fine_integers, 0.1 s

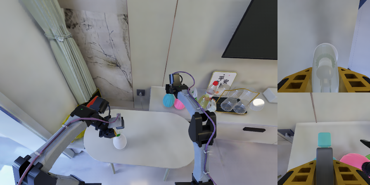R 597 -253 179, 73 -10 -68, -13 -99 1, 16. L 251 124 206, 6 -46 -89, -99 -11 -1, 28. Camera -65 -14 867, 67 0 -74, -1 -100 -1
59731,-25339,17884,28168,-1765,12333,1603,25083,12386,20645,20683,-18675,5183,2781

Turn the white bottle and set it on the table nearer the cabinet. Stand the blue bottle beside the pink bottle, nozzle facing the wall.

59724,-25043,17979,28182,-1682,12451,0,24259,11521,21021,20032,-18613,5201,0
